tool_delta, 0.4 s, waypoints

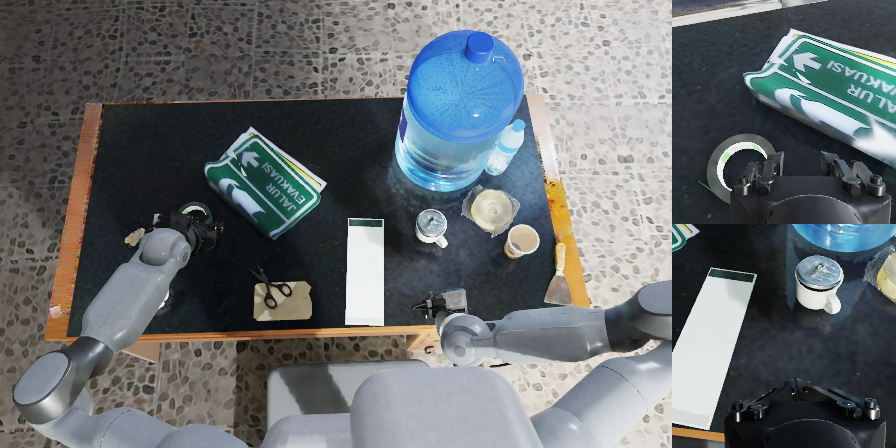R 232 1283 311, -6 86 51, 99 -2 15, 0. L -322 1303 517, 15 78 61, 97 -1 -22, 42. Camera 1381, 0 93 36, 100 0 0

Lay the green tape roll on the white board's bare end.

R500500500500500500500 L490463514500498501502
